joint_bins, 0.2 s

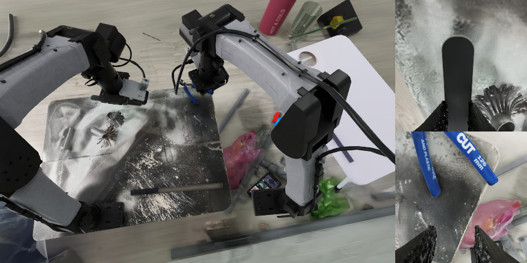R joints 32 129 119 -80 0 10, 369 -74 91, -1 -1 -100, 37 -93 0, 34. L joints -17 116 91 -67 0 83, 361 203 63, -2 1 -100, -98 19 3, 19. Camera 85 -6 609, 27 -5 -96, -7 -100 4

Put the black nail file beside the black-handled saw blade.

128 128 128 128 128 128 91 105 112 125 115 128 99 0
